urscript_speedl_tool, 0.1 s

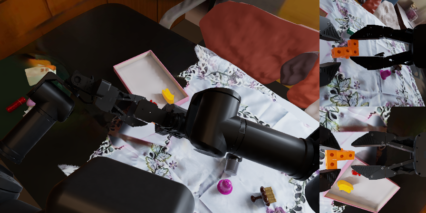R 7 741 440, -25 81 53, 38 -42 82, 38. L -43 754 460, 85 51 -13, -38 42 -82, 44. Camera 876, 0 83 55, 100 0 0

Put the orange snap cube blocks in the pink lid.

speedl(in_tool([0.003, -0.002, 0.001, 0.00, 0.00, 0.00]), a=5) # right
rq_move(255) # right
speedl(in_tool([0.007, 0.003, 0.022, 0.00, 0.00, 0.00]), a=5) # left
rq_move(154) # left
